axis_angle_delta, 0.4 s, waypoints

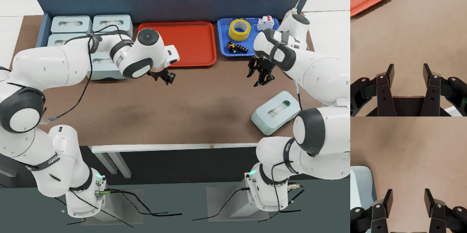R 378 -353 134, -11 26 -96, 91 41 1, 52. L 377 53 149, 15 -9 -98, -44 -90 2, 51. Camera -292 11 1175, 43 -1 -90, -2 -100 0

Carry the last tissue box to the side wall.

right position: -3.9 -18.3 -0.4; rotation: -0.41 -0.11 0.90 8.2; gripper: 5.2
left position: -0.2 0.2 -1.7; rotation: 0.45 0.48 0.76 3.5; gripper: 5.2
